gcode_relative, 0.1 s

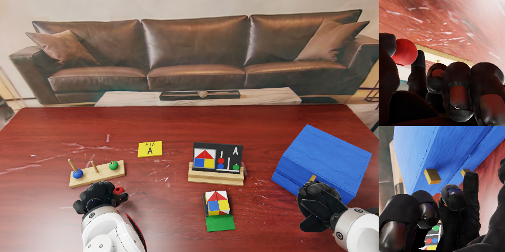R 409 -356 101, 19 -68 -71, -91 -39 13, 25, tips -53 -138 167, -25 -167 161, -30 -151 102, -14 -149 95, -3 -130 70. L 478 205 51, 63 -30 -71, 42 91 -1, 27, tips -25 136 201, -10 164 190, -1 133 118, 2 131 100, 14 126 83. Camera 165 -9 616, 73 1 -68, 1 -100 0

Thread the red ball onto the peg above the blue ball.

T1 G91 G1 X0.0 Y0.0 Z0.0 A0.0 B0.0 C0.0 S28.2
T2 G91 G1 X5.3 Y11.3 Z13.1 A-0.2 B0.0 C0.0 S10.4
